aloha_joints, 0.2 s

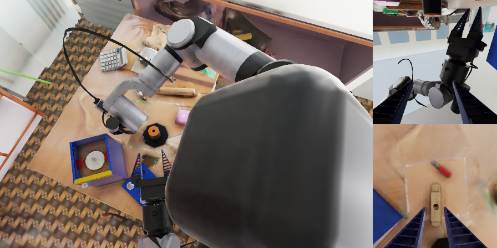R joints -68 -47 77 -90 -48 66 -5, 464 -181 58, 41 -10 -91, -24 -97 0, 36. L joints -46 47 -98 -103 -108 45 121, 281 -74 185, 42 -91 0, 91 42 0, 75. Camera 131 17 889, 9 -31 -95, -96 -29 0
[-0.796, 0.819, -1.709, -1.796, -1.892, 0.788, 2.106, 0.72, -1.188, -0.818, 1.344, -1.577, -0.834, 1.153, -0.092, 0.34]

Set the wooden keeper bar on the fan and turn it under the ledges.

[-0.796, 0.819, -1.709, -1.796, -1.892, 0.788, 2.106, 0.72, -1.180, -0.804, 1.347, -1.557, -0.826, 1.151, -0.078, 0.35]
